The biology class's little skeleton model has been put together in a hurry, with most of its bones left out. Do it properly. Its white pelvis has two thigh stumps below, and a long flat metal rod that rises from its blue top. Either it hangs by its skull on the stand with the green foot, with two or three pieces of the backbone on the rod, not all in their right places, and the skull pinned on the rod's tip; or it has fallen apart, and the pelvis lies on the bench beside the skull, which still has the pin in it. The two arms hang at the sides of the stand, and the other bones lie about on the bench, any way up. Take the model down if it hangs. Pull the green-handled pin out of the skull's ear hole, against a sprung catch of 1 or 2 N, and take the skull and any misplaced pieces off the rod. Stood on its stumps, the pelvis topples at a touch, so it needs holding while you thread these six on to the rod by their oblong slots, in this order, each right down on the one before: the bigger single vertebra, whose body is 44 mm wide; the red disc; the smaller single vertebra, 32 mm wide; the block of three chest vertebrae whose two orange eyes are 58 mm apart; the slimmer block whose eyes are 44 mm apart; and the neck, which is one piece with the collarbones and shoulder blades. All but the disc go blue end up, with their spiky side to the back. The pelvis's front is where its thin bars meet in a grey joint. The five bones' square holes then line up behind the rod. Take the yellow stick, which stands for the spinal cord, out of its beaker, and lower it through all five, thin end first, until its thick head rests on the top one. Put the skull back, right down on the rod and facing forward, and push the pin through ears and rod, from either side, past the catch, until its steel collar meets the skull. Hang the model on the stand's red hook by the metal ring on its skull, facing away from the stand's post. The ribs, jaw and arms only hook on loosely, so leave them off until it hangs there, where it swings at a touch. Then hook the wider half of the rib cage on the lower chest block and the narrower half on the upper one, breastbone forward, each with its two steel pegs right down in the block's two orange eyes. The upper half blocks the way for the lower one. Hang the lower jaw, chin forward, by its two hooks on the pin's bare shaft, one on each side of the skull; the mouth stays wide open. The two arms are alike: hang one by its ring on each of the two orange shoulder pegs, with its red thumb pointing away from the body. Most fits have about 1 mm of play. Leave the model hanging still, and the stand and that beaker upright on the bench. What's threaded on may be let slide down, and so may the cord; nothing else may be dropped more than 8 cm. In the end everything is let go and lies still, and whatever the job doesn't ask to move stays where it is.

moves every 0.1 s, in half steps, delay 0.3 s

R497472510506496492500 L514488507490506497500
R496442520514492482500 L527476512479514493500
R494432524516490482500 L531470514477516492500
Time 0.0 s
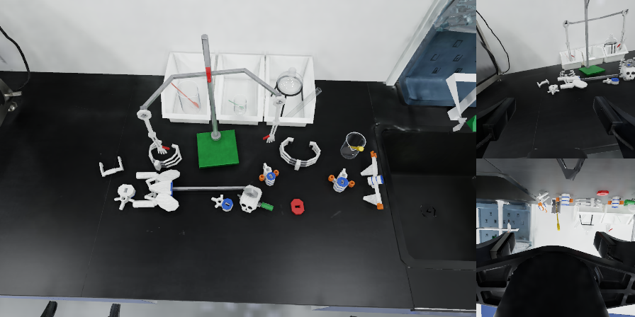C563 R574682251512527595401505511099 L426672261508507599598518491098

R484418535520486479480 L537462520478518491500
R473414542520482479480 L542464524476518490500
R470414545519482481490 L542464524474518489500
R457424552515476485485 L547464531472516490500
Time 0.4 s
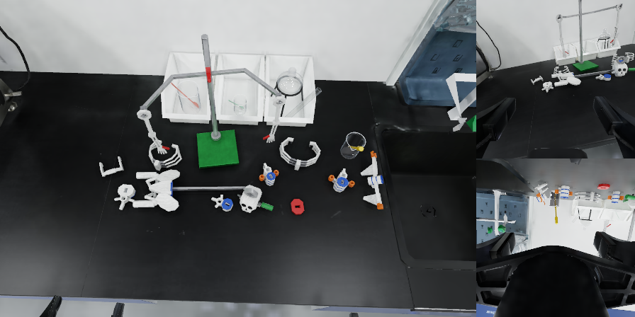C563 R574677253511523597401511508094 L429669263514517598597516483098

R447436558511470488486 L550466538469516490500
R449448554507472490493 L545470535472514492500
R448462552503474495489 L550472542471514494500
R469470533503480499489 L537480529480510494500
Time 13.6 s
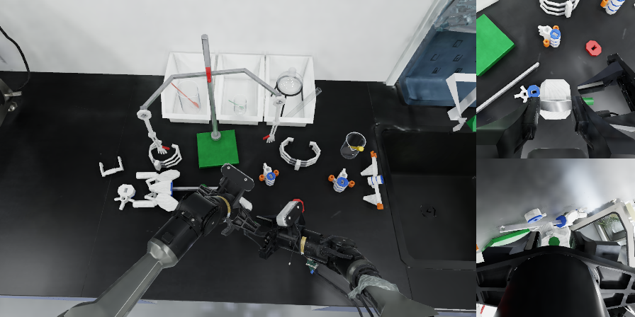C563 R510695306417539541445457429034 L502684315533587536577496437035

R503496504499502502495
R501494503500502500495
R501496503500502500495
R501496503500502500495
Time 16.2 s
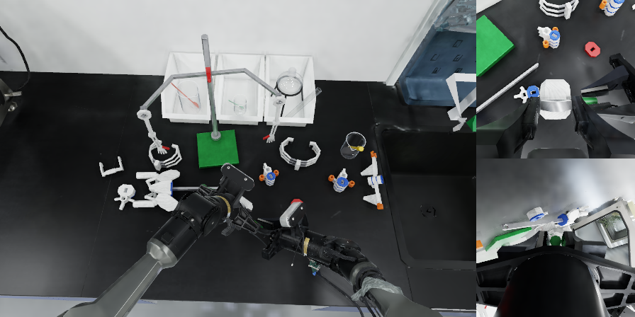C563 R512694305418539542444457430014 L503684315534587536577496437035

R526498473
R529498470
R529498470
R529500470501494503500
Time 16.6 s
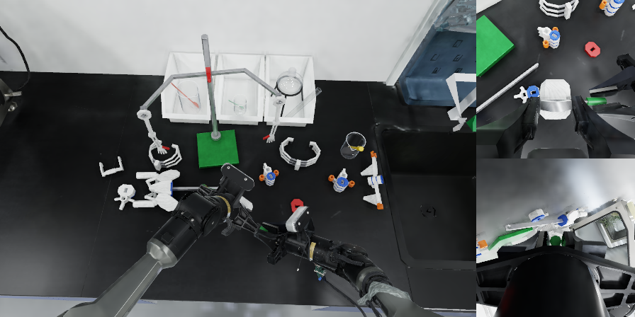C563 R515694303418539543443457430014 L503684315534587536577496437035

R527500471
R518502478
R514504478
R511506479
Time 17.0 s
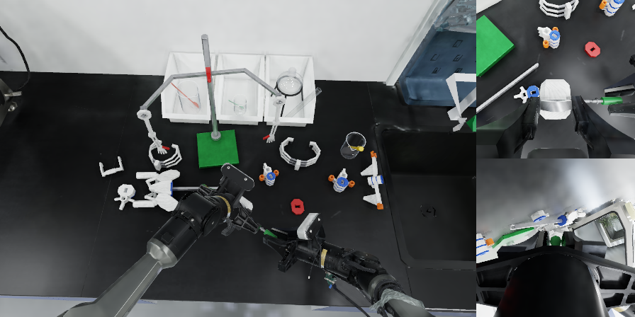C563 R520693299418538543443458429014 L503684315534587536577496437035

R511508479
R510508481
R507508483
R503512490496498500500
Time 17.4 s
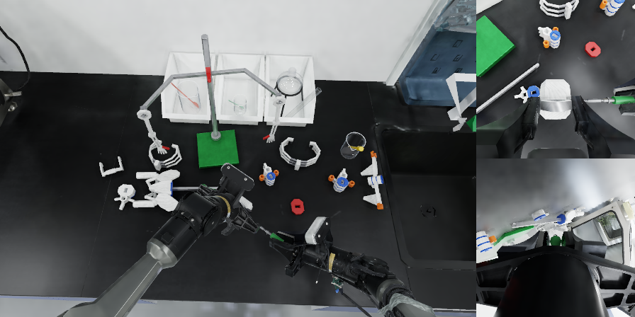C563 R524692296418537543444458429014 L503684315534587536577496437035

R499516497
R497516496
R497516496
R497516496
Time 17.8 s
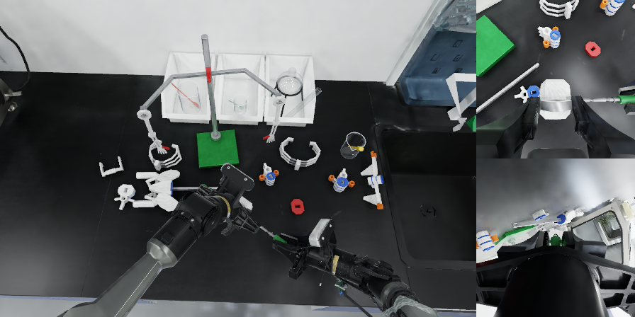C563 R525692296418537543444458429014 L503684315534587536577496437035

R497516496
R499516497
R499514497
R499508497
R499504497
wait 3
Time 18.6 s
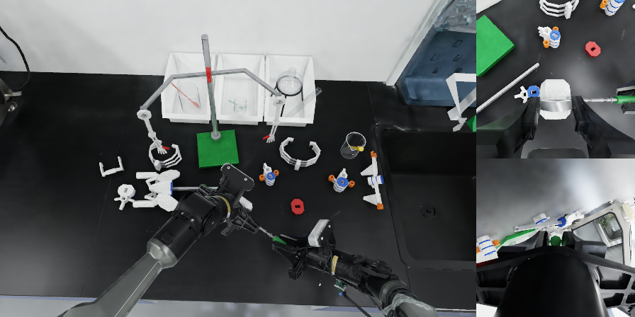C563 R525694295418538542444457429014 L503684315534587536577496437035

hold
R499496484504502497500 L474486498500494500490
R499496468507504495500 L447470497497486501490
R499496463507504495500 L441464496500486500490
R473496470511506492500 L432462505501480498490
R445498476514506491500 L425470513501476498490
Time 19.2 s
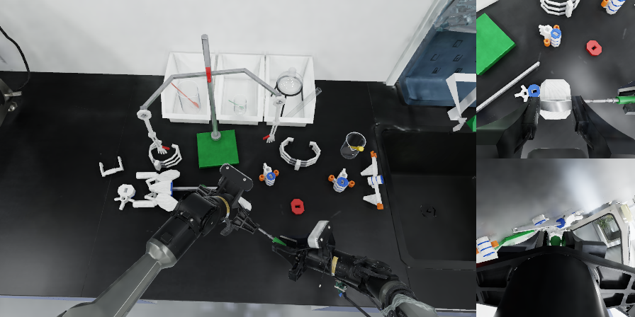C563 R525694294417538542444458428014 L501684314533588535578496438035

R428498478515508488500 L417480520500472500490
R449498485512506490500 L439486513500478500490
R449498485512508490500 L438490515500478500490
R442500481512508490500 L431492516500476500490
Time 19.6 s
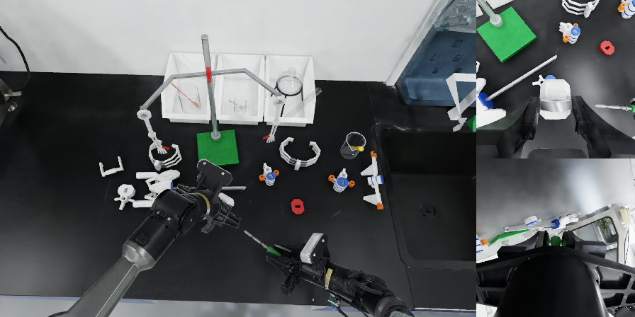C563 R519694288419538545442465426014 L489679316529588538585496447035

R429500476514508487500 L420492519500472500490
R448500482510506489500 L437492517502478501490
R449498485510506489500 L435494516502476501490
R441496483512506490500 L429496515502474501490
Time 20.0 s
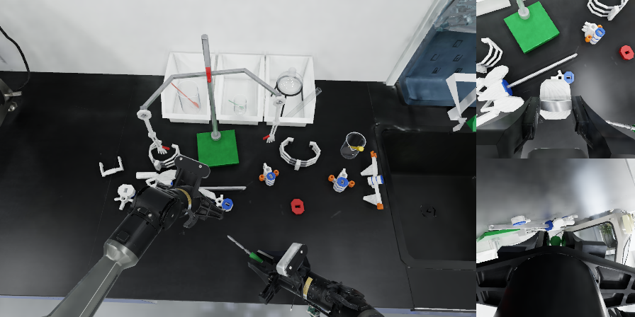C563 R509694285423540550439474425014 L478678319523588541591496458035

R426494477513506489500 L419498516503470499490
R445492485511506492500 L438496515503478499490
R444492486511504492500 L435496516503478499490
R437494483511504492500 L429498515504476500490
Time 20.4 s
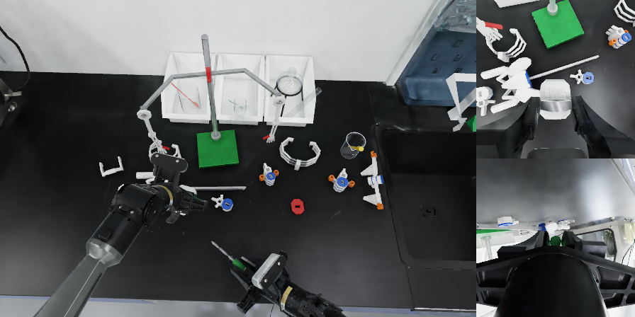C563 R499695281427542554435483426014 L467678321516589543596497472035

R423496475512504490500 L419500516504470500490
R440496480509502491500 L439500513504478500490
R449506477506500492500 L437500512504478500490
R450516474505500491500 L429502510504476500490
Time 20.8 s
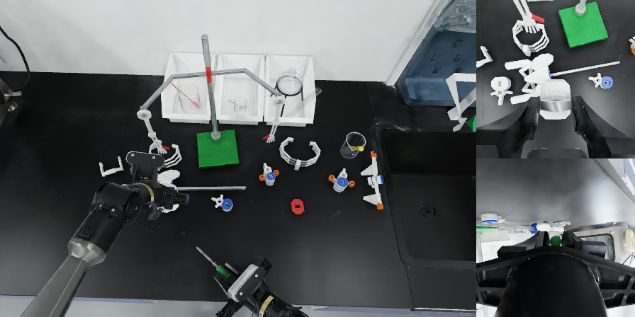C563 R489695278431543558433491427014 L455678323510589545599496485035

R443522467505498491500 L416502510504470502490
R455512474504498493500 L435502508504478502490
R468512483 L436502505504478502490
R480514492 L428504503504476500490
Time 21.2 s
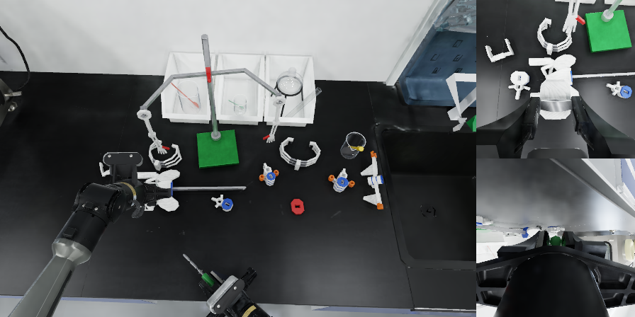C563 R481699274435546560431497428014 L443679324504588547600496499035

R480518492504496502500 L418506502504470500490
R481506492505496503500 L435504504504478502490
R482502495504496505500 L434506501504478502490
R484502496504494505500 L429508497504476502490
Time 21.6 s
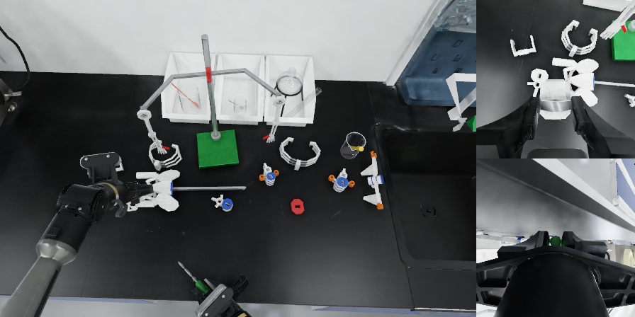C563 R478704272437549561430499428014 L434680324498588547599497511035

R484506496504494505500 L417510495504472502490
R482498495503494506500 L436506498503478504490
R483492493503494506500 L435508495504478505490
R481490492503494506500 L430512490505476503490
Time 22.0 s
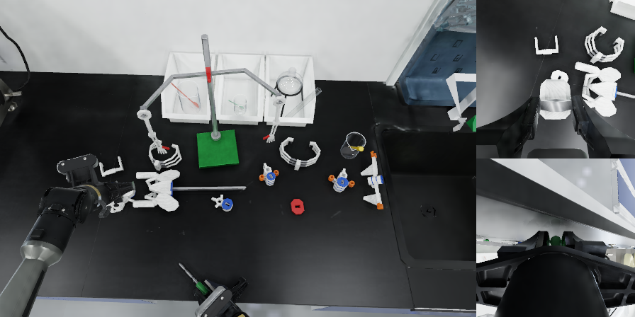C563 R478709271438549561430501429014 L420681323490588546596496527035

R482492491502492505500 L419516487504472502490
R484492492502492505500 L438510492503480504490
R484492492500494504500 L439512491503480504490
R486492493501494503500 L437516487503480504490
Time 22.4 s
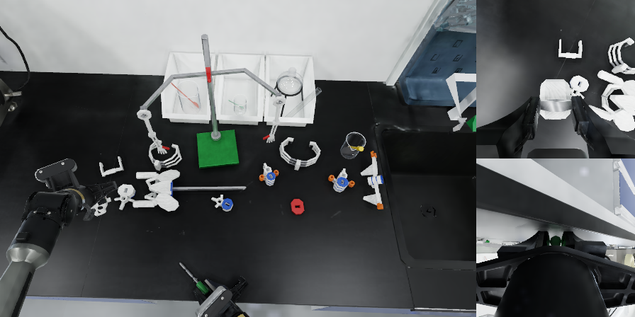C563 R478710272438548562430502429014 L409683322483587546591496541035

R487492491501494503500 L431518484504478502490
R487492491501494503500 L449512489501486503490
R487492491501494503500 L463518492501490503490
R488492493 L473524495501492503490
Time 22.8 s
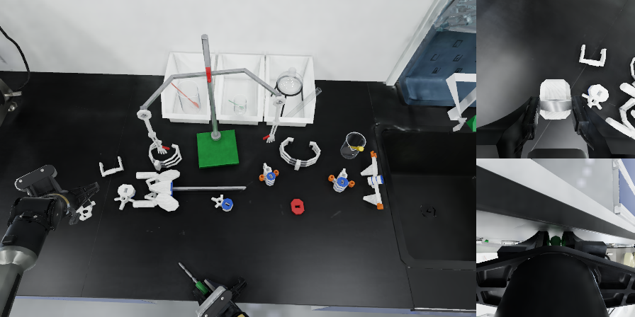C563 R478710272438548562430501429014 L399685319477587544585496552035

R493494496 L473528495501492503490
R496494500 L480522496501494503490
R499496502 L487526500
R499496502 L495528502
